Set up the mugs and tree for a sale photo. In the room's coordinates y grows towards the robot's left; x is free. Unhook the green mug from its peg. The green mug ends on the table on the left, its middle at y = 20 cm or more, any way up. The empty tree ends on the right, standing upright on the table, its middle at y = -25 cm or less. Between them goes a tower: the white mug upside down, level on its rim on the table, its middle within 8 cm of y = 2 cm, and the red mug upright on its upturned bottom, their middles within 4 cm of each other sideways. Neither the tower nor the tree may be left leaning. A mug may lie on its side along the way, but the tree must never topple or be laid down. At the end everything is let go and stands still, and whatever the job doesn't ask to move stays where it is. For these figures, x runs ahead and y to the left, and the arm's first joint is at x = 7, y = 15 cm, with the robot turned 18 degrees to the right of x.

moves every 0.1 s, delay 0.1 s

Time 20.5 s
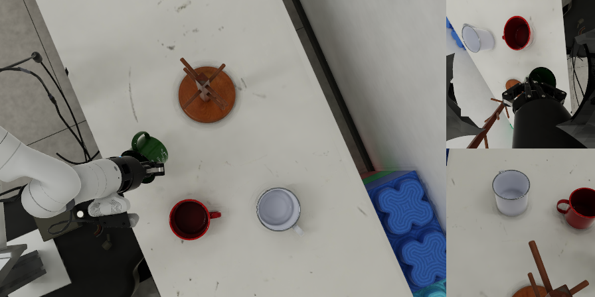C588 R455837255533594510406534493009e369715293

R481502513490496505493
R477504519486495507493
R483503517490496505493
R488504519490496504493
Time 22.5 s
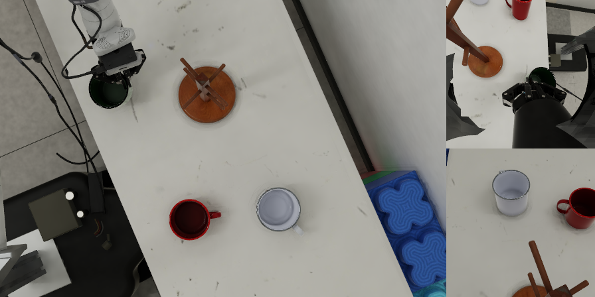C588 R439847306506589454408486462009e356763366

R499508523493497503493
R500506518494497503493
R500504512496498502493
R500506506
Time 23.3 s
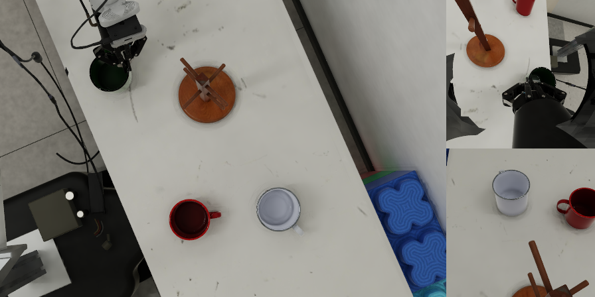C588 R438852314504585448410480461009e355771371

R500505501
R500505501
R500505500
R500504500499500500493
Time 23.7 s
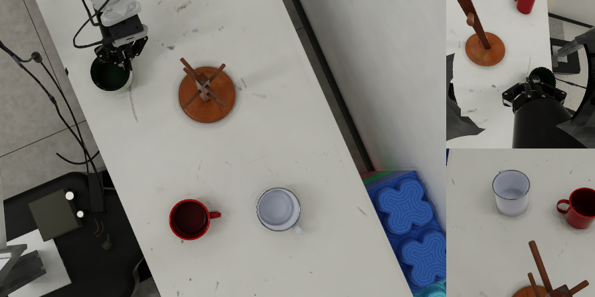C588 R439854314504585448410480460009e356772371

hold
hold
hold
hold
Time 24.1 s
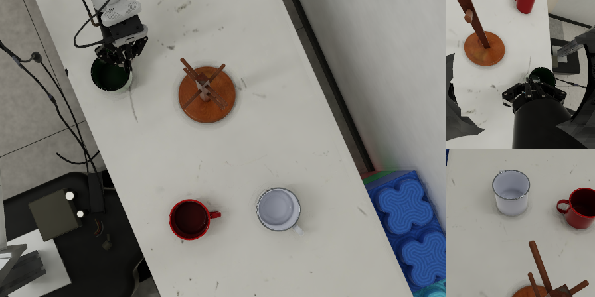C588 R439855314504585447410479461009e356773372

R500502500
R500504500
R500505500
R499504500
R499504500
R500505499
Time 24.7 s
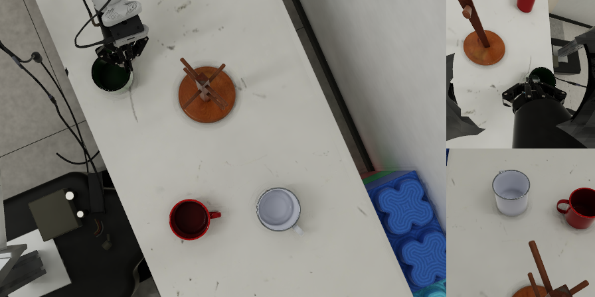C588 R438857314504585447410479461009e356773372

R500505499
R499504500
R499504500
R500504500
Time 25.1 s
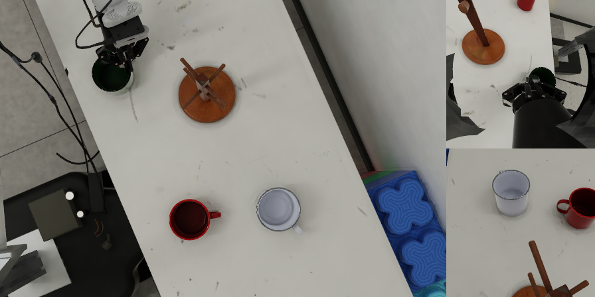C588 R438859314504585447410479461009e356774372

R500504500
R500504499
R500503499
R499504500
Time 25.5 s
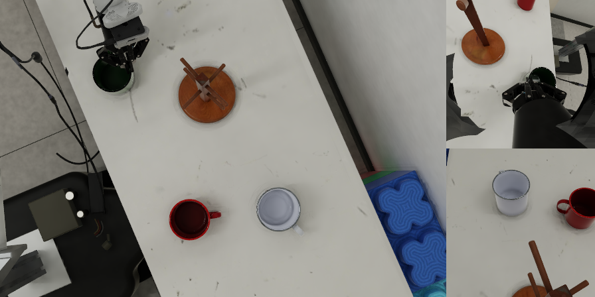C588 R439859314504585447410480461009e356774373

R500500500
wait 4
R500501500500500500521
R500501500500500500521
R500500500500500500515
hold
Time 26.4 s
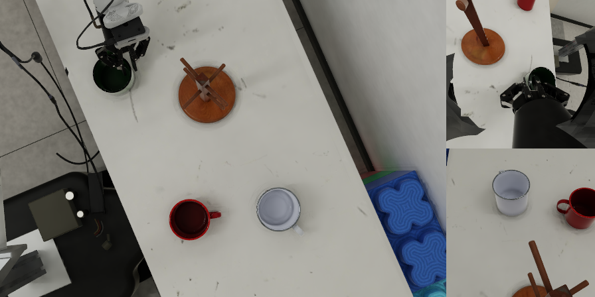C588 R439859314504585447410479461028e356774373

hold
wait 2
R499493505
R499486509
R500477514500500499509
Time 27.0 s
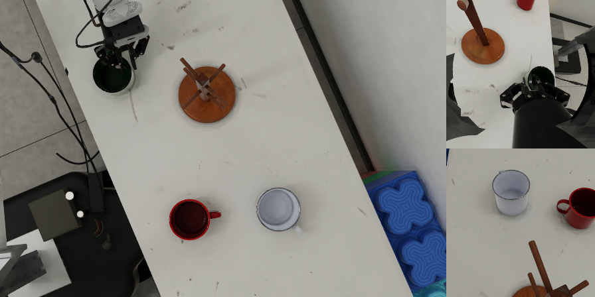C588 R438857316503585447410479461028e356774372

R500472517500500499509
R501476515500500500509
R501481512501499500505
R500490506
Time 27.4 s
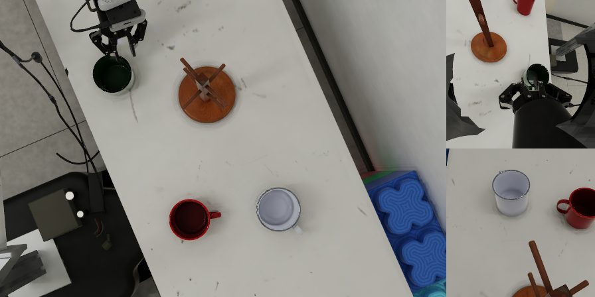C588 R438847322504585447410479460040e355771371

R500496502
hold
hold
R504488498500499499500
R508476497500498498500
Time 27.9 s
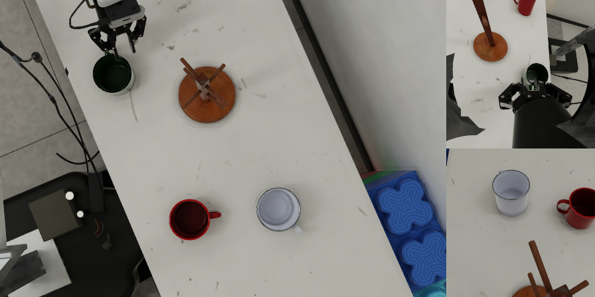C588 R438845322504585447411479460040e355769370

R513461495501496497500
R515453494502495497500
R517449493502495497505
R517450494502495497505
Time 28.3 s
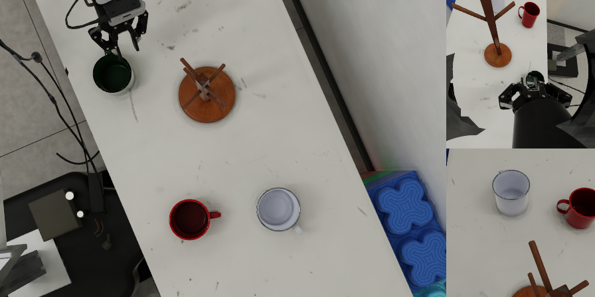C588 R444827319511585449413483454042e356761365

R517450494502495496500
R516449494502495496500
R518449493502495497500
R520450492502494497500
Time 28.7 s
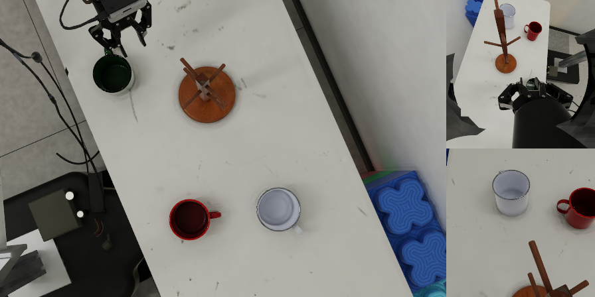C588 R451806316519585451416488447045e358750356

R525454490502494496505
R528457489502494496505
R534464486502493496505e517473470
R539469483502493496500e519475469
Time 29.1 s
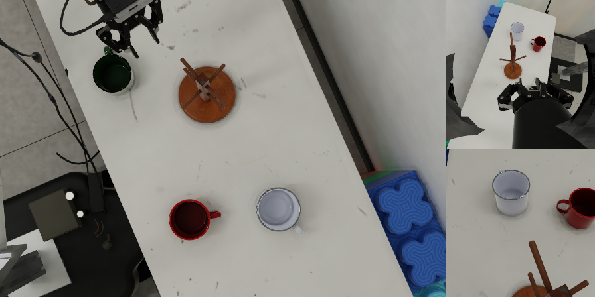C588 R464787310530585456422495438051e364739346

R536483485502494497500
R529495488501495498500
R522501491501497499500
R518500491501498499500
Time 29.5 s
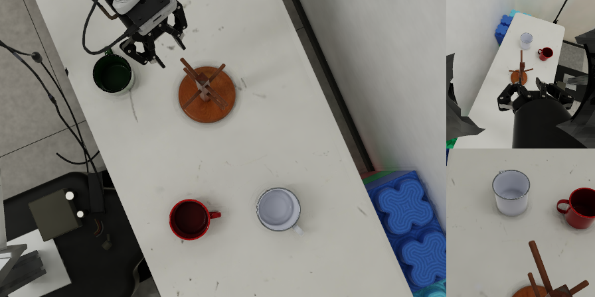C588 R475784306535585459426498433051e368734339

R513500493
R510501495500499499500
R510503496
R508503496501499500500
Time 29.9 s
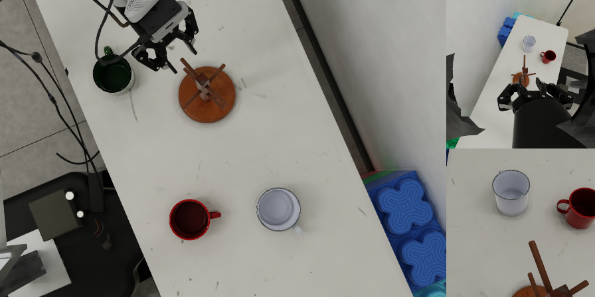C588 R479784304537584460427499432051e371733337

R506503496
R505502497
R505503498500499500500
R505502498
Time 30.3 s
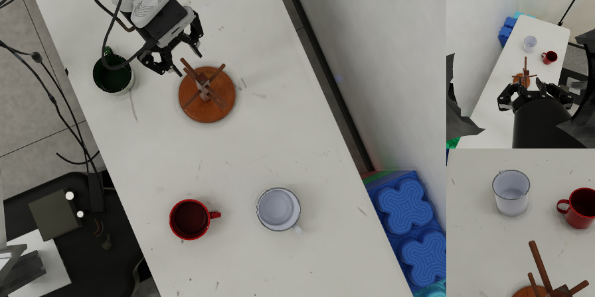C588 R482785303537584461428500431051e372732336

R504502497
R504502498
R502501499
hold
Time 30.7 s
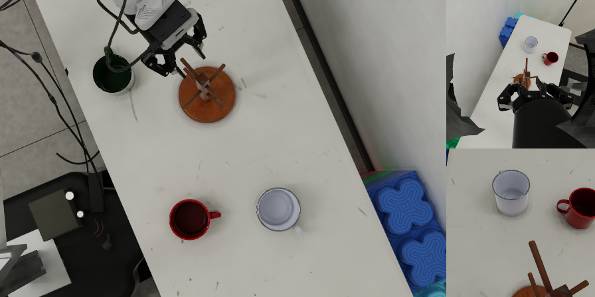C588 R483785302537584461428500430051e373732336

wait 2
R504510495
R507519492
R506523492
R505520494
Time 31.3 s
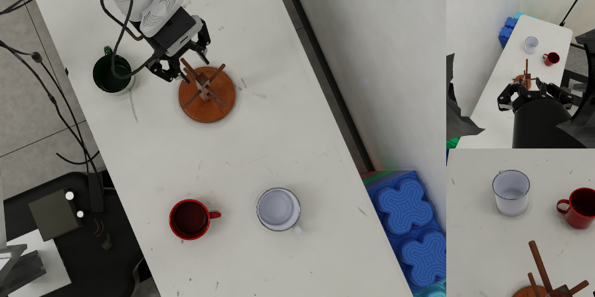C588 R486791299537584461428500431051e373733336

R504516495500501500500
R503512497
R503510497
R503508497
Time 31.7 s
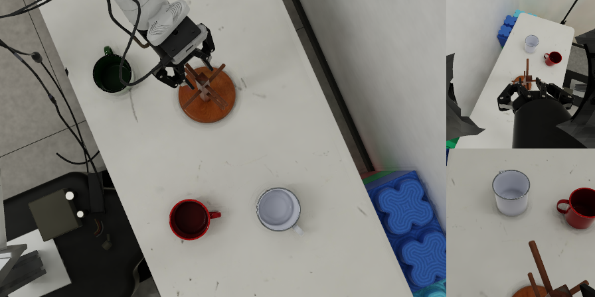C588 R487796297537584461427500431051e374733337

R502507498
R501506499
R501506499
R501506499
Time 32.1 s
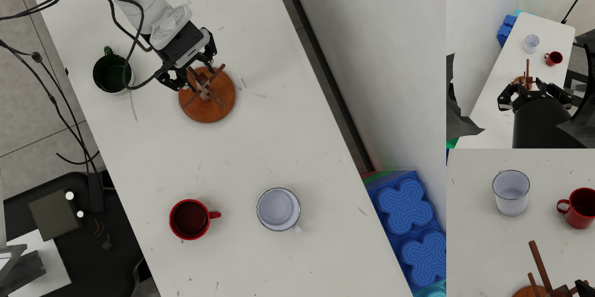C588 R488798296537584461427500431051e374733337

R501506499
R502505499
R501503500500500500460
R500502501500500500460
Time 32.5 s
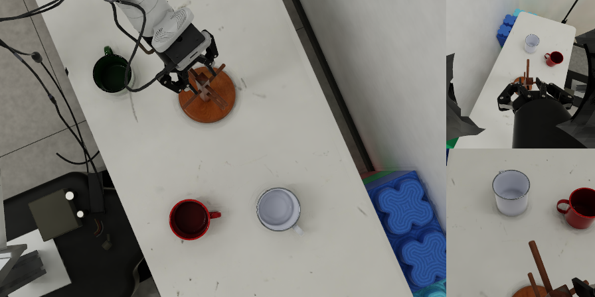C588 R488799296537584461427500431038e374734337

R500501501500500500463
R500501501500500500479
R500501501500500500479
R500501500500500500479
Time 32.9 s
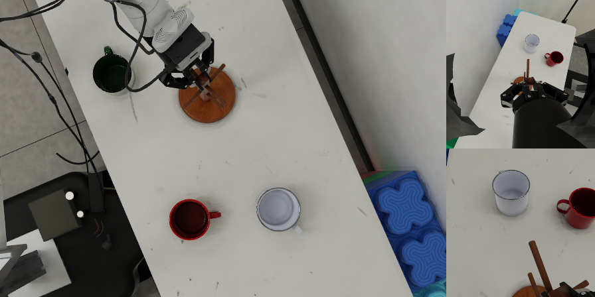C588 R488799296537584461427500431022e375733337

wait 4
R500487499
R500473498
R502457487
R502450478500498499490
R502449470
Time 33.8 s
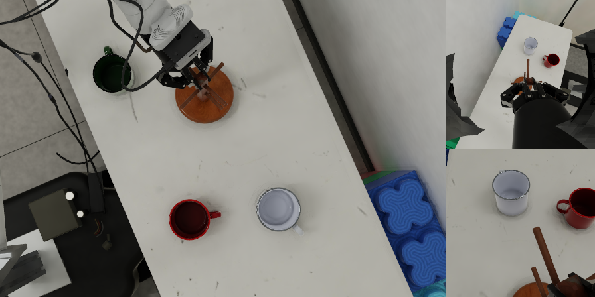C588 R488786292537585461428499430022e377730331

R501450466500498499490
R502463464
R502476465500499499490
R500482466500498499490
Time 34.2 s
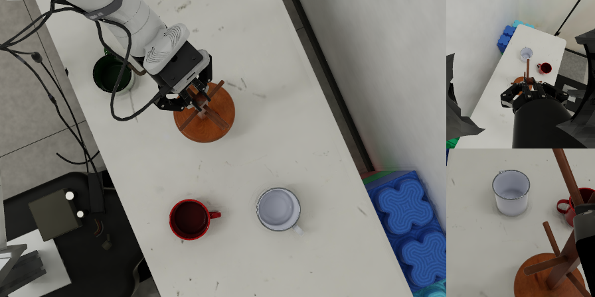C588 R488771277538585462431499428022e379724319

R500487477
R500489475
R500491469500499499490
R500489461500499499490
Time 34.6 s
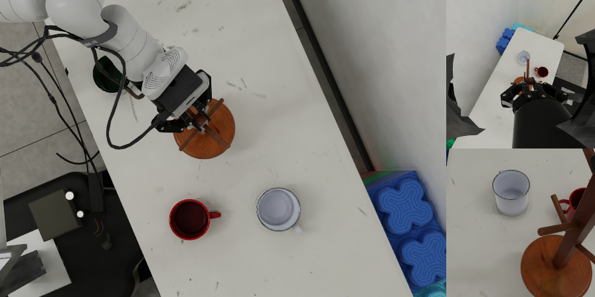C588 R488768266539584463432499427022e379721312

R499491473
R500494474501499499490
R500494468
R499494460500499499490
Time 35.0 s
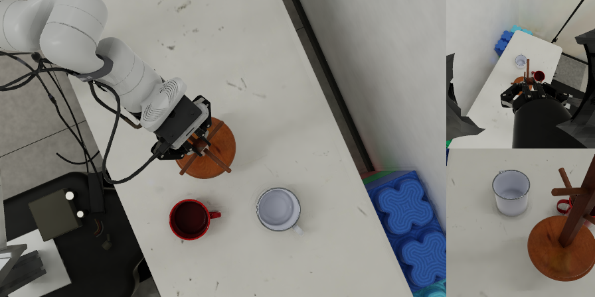C588 R488766256540585464433500426022e379719305

R499495473
R500497475
R500497468500499500490
R499497460e499494470
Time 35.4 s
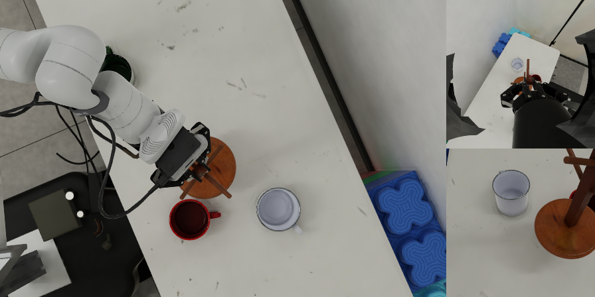C588 R488766242540585464434499425022e379717297

R500497473
R501497476501498499490
R501497469
R499497460500499499490
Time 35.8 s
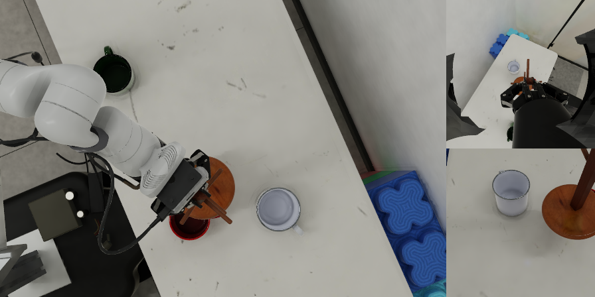C588 R488766230540585466436500423022e379716288

R499497473
R500497474
R501497468500499499490
R500498460
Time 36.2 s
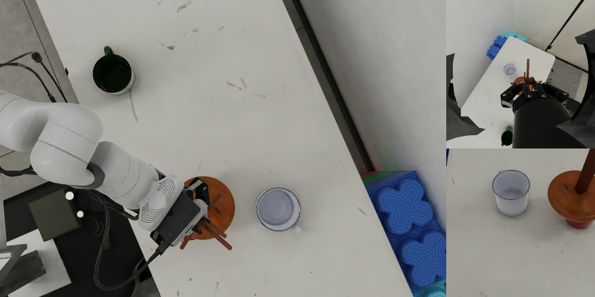C588 R488765220541585466437500422022e380715280

R500498473
R500499474500499499490
R501500468
R499500460500499499490
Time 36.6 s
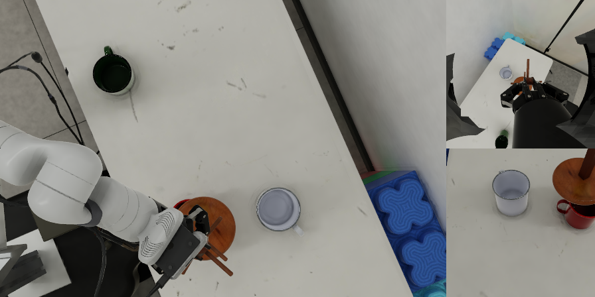C588 R488766208542585467438500422022e381716272

R500499473
R500501475
R500502469500498500490
R500505461
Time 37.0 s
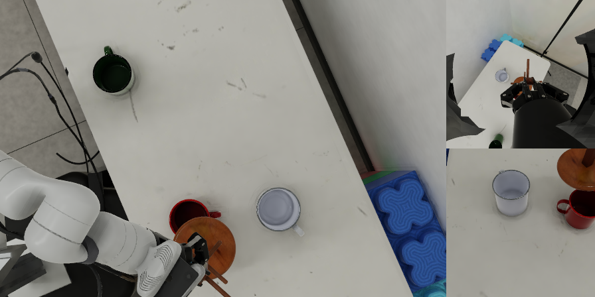C588 R488767195543585468440500420022e382717262

R500504473
R500507475500499499490
R501509470
R499513463500499499490
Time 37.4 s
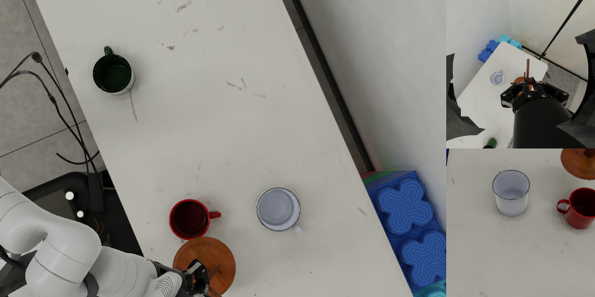C588 R488771183543585469441500419022e383719254

R499508475
R499513481
R500520479499499500490
R499526474500498500490
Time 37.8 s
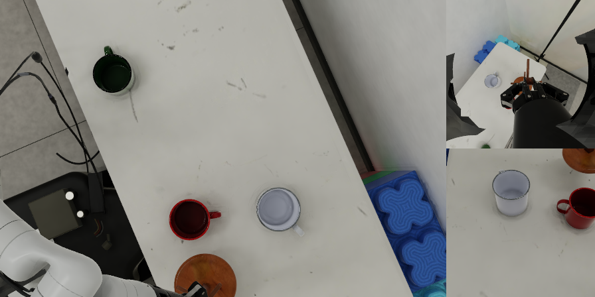C588 R488779174544584469443500418022e382720247

R498517483
R499517487
R500519488
R499521487
